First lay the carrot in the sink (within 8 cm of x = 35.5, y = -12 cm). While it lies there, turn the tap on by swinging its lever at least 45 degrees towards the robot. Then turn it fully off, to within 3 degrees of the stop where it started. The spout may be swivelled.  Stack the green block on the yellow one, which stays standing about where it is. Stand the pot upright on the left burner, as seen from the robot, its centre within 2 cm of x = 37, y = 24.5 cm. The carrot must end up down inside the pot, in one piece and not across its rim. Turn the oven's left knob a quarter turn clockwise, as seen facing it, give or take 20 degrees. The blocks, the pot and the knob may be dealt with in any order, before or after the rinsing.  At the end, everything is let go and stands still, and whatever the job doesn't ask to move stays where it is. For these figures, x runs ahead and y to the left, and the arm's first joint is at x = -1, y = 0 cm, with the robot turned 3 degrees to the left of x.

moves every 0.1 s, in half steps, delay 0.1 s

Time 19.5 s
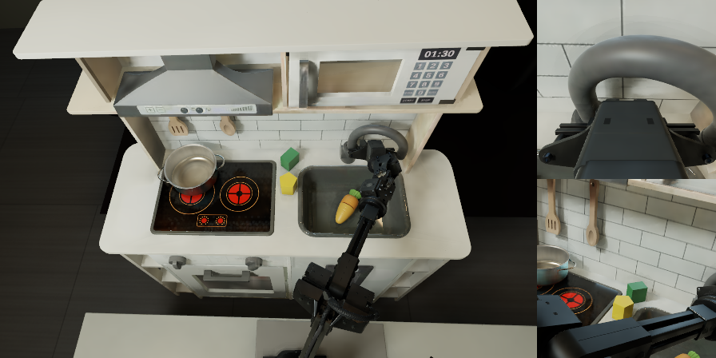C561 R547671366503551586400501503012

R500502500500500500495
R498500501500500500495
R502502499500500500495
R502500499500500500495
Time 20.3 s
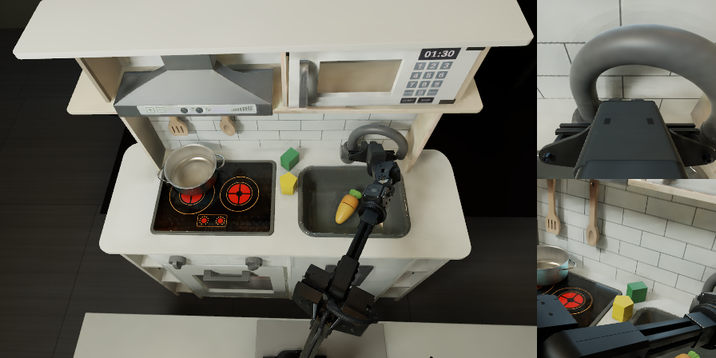C561 R547671364503543590400500504008

R500504474519500498500
R501506476519500498500
R499502483511498500500
R500506489506498499500
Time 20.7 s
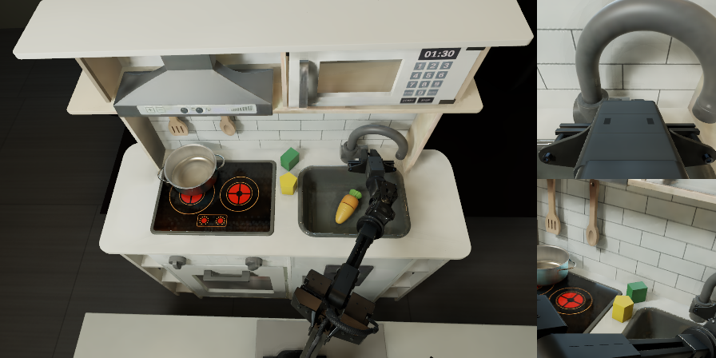C561 R546673361505532595400500505008

R502508490506498498500
R502512488506498499500
R500514489506498499500
R501518491504498500500
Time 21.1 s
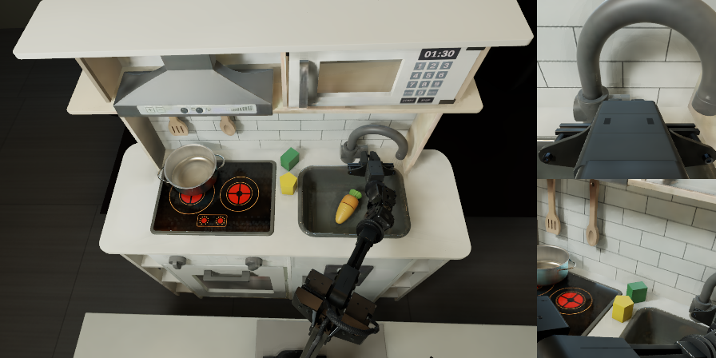C561 R546674360505527596400501505008

R502514490
R501510491
R501508493
R501508493
